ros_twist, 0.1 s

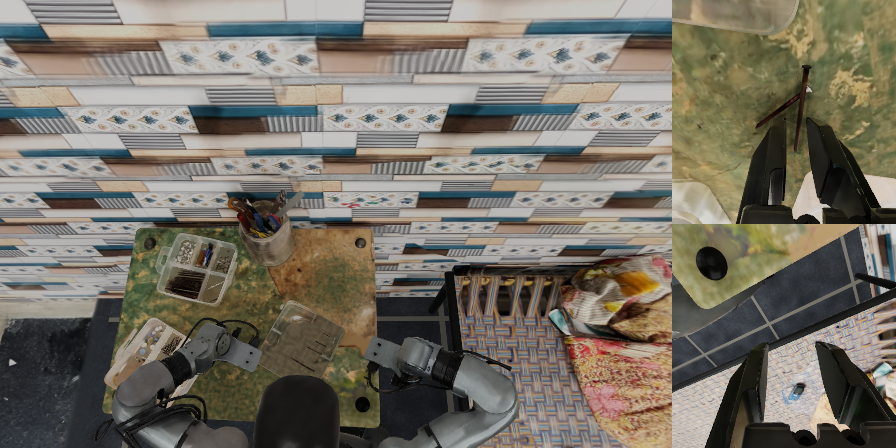R 182 -177 96, -2 0 -100, 90 -44 -2, 35. L 223 223 16, -1 -1 -100, -95 32 0, 15. Camera 29 -46 1142, 44 3 -90, 4 -100 -1

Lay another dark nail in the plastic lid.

right_twist: {linear: {x: 0.000, y: 0.000, z: 0.000}, angular: {x: 0.00, y: 0.00, z: 0.00}}
right_gripper: {position: 0.035}
left_twist: {linear: {x: -0.002, y: -0.001, z: -0.006}, angular: {x: 0.00, y: 0.00, z: 0.00}}
left_gripper: {position: 0.015}
